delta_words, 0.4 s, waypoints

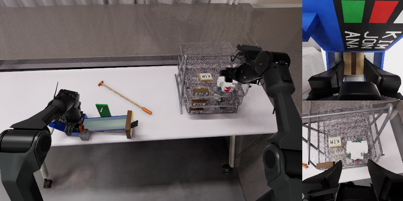R 334 510 469, 4 84 54, 100 0 -7, 59. L -341 746 382, -17 99 0, 4 0 100, 42. Camera 773, 1 82 58, 100 -1 0

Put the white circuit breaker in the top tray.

R right 3 down 2 near 2 tipnear 1 open 1 L left 2 tipaway 0 open 14
